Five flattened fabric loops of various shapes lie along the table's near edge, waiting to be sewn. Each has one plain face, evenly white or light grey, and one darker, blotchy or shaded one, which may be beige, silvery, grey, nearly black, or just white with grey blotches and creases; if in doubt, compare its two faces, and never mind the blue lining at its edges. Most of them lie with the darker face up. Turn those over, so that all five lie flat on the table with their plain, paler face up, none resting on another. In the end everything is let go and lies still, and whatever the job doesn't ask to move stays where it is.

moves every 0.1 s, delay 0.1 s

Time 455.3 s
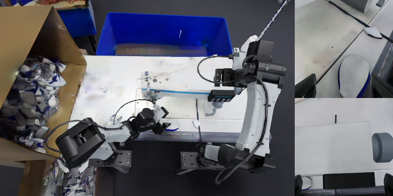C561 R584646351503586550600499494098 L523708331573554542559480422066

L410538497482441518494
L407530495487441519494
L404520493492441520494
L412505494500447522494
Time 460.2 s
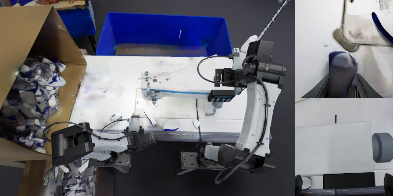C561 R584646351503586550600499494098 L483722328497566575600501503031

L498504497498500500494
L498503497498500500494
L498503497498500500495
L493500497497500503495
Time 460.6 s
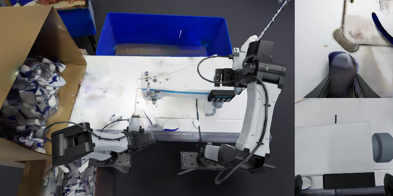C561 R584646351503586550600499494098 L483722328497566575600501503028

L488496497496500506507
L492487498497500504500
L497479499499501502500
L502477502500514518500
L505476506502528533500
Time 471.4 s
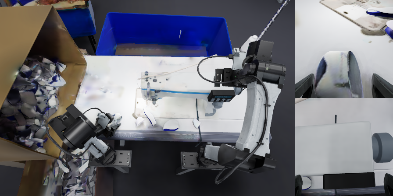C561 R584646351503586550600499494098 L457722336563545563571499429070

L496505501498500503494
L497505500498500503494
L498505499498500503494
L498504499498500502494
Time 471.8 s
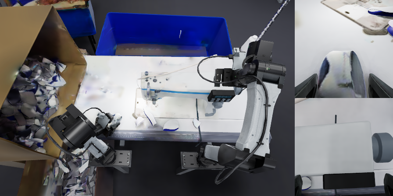C561 R584646351503586550600499494098 L456722337563545563571500429061

L498504499498500502494
L499504499498500502494
L499504499498500502494
L499504498498500502494
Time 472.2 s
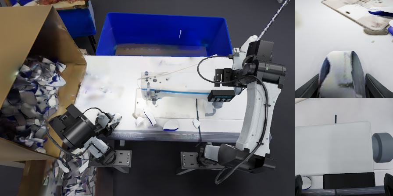C561 R584646351503586550600499494098 L456722337563545564571501430053

L499504498498500502494
L499504498498501502494
L499504498498501502494
L499504498498500502494
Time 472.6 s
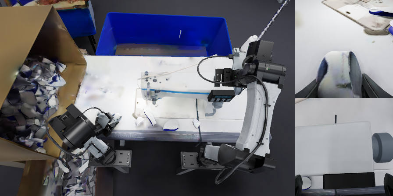C561 R584646351503586550600499494098 L456722337563545564571501430045

L500504497498500502494
L500504497498500502494
L500504497498501502495
L503499496497501500495
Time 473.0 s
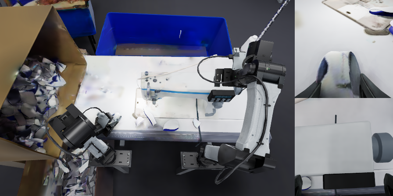C561 R584646351503586550600499494098 L456722337562545564571501430041

L506494495495501499507
L507486494494500498500
L508478493494500497500
L498485489490506512500
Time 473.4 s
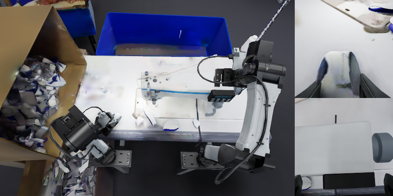C561 R584646351503586550600499494098 L456722337561550562570502429041

L490495485485513527500
L482491487485520543500
L479484488487523551500
L476473492490523557500
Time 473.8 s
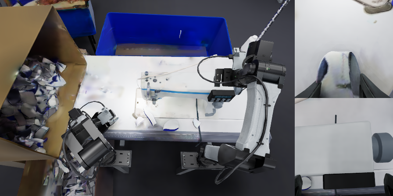C561 R584646351503586550600499494098 L451719336546575547556516419041

L473467494493522560500
L474469495493521560500
L473472496494519561500
L475481506496520561500
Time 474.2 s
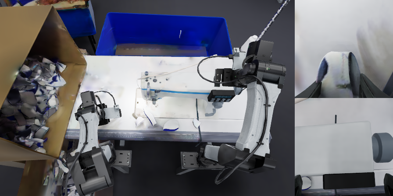C561 R584646351503586550600499494098 L446709339504593536514535408041

L475485516500521562500
L479495517499523559500
L482504515497523557500
L486513505495520547500
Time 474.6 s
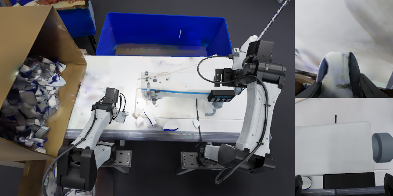C561 R584646351503586550600499494098 L443708341460585534469523408041

L490515499494517538500
L493510499498510523500
L497507499501505512500
L499504499503501505500
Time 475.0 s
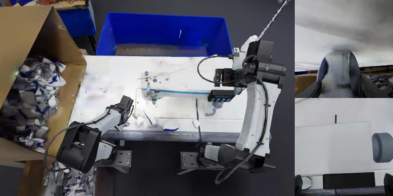C561 R584646351503586550600499494098 L441714340438570536449499414041

L502504497502500502500
L503504495500500502509
L503504492498500501514
L505507489495500496500
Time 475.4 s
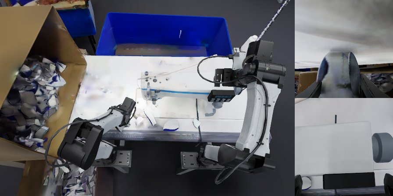C561 R584646351503586550600499494098 L443715341437567539447499415043

L507510487492500491494
L508511485490499489494
L509510484491498489494
L512508486493499491500
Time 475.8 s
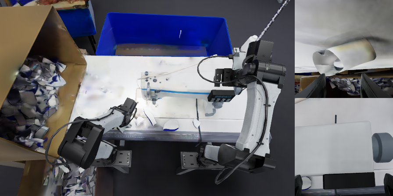C561 R584646351503586550600499494098 L444717339440571537446498416045

L513505488495499493495
L511503491496500494500
L507502492496499496500
L503502492496499497529
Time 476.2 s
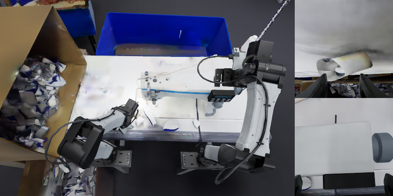C561 R584646351503586550600499494098 L447718338443574536446500416041

L503502493496499497529
L502502493496499497515
L502502493496499497500
L502501494496499498500
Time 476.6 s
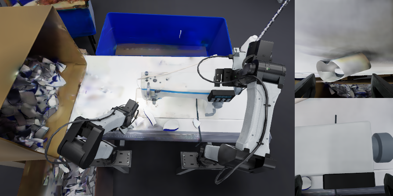C561 R584646351503586550600499494098 L447719337443575535447499415069

L502500497497500498500
hold
hold
hold
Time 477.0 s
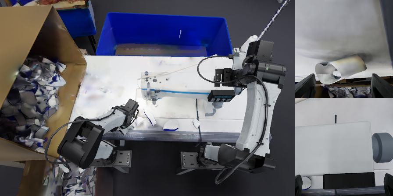C561 R584646351503586550600499494098 L448719336445577533447498415069

hold
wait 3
L498496498499500501500
L496492494497500502500
L496484493497500503500
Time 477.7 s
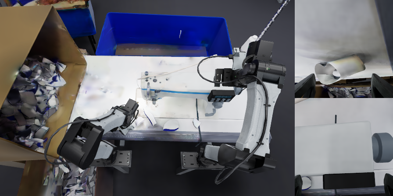C561 R584646351503586550600499494098 L448719336445577532447498415069

L496477493497500503500
L499471497503486492529
L503467501510472482529
L503461505515460474515
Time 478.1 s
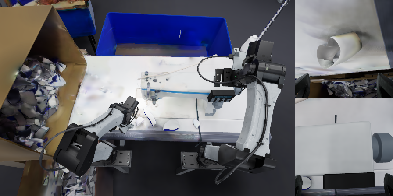C561 R584646351503586550600499494098 L449711336446578531451501413090

L502458506516454470500
L501456505516451468500
L502455503515450466500
L503454502514449465500
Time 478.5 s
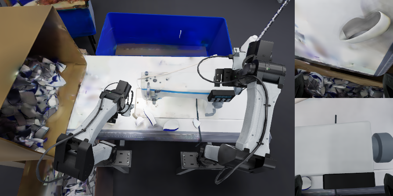C561 R584646351503586550600499494098 L449695342458586528496529404097

L504452502513449463500
L507451505512449462500
L509452508511450461500
L511454513510450459500
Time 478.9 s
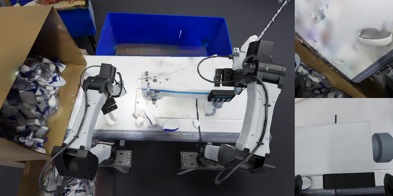C561 R584646351503586550600499494098 L448675345474592530552539424097

L511455518510451458500
L507454522511453459500
L504452524513456461500
L501461520512465469500
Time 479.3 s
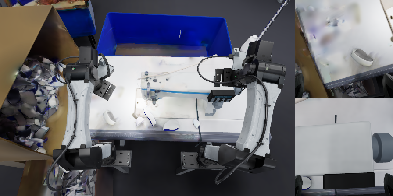C561 R584646351503586550600499494098 L447658350493593537591521464097

L501469516511474476500
L503485512506484484500
L503494511503491489500
L503499511502495493500
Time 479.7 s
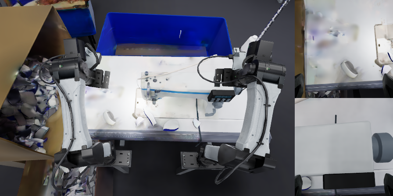C561 R584646351503586550600499494098 L447648352500589546599505490097

L501500512502496495500
L501500512502497496500
L500500512502498496500
L500499512502499497500
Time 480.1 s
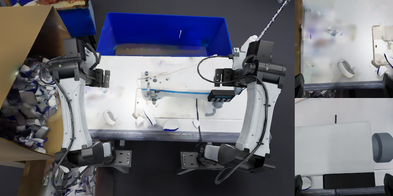C561 R584646351503586550600499494098 L447648352502589545600502493097

L500497510503499498500
L500496508504500500500
L500496506504500500500
L499497505503500501500
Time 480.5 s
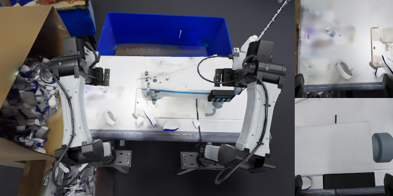C561 R584646351503586550600499494098 L447648354503589545600499494097

L500498503
hold
hold
hold
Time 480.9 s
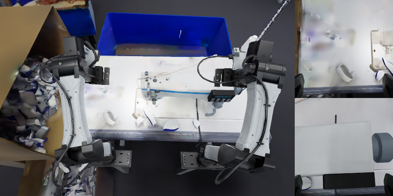C561 R584646351503586550600499494098 L447648355503588547600500494097

hold
hold
L499500498
L498500498
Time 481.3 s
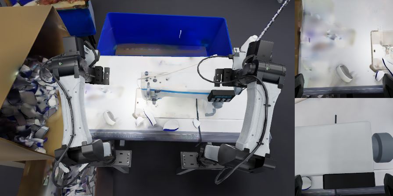C561 R584646351503586550600499494098 L447648355503588548600500494097

L498500498
hold
hold
hold
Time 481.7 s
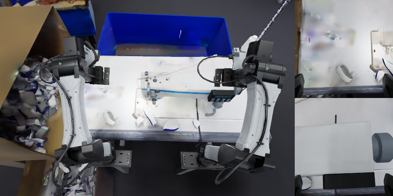C561 R584646351503586550600499494098 L447648355503588548600500494097

hold
hold
hold
hold
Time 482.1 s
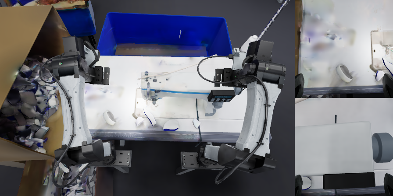C561 R584646351503586550600499494098 L447648355503588548600500494097

done
